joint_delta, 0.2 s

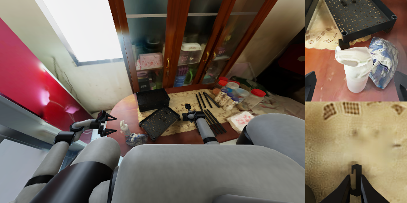R joints 11 14 0 -103 9 57 -2, 516 -235 17, 52 3 -85, 3 -100 -1, 11. L joints 43 55 42 -114 29 -7 -85, 351 317 173, 26 -83 -50, -95 -30 0, 89. Torso joints 679. Base. Camera 65 60 691, 70 1 -72, 1 -100 0

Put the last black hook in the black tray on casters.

R520511508426516548507489 B500500500
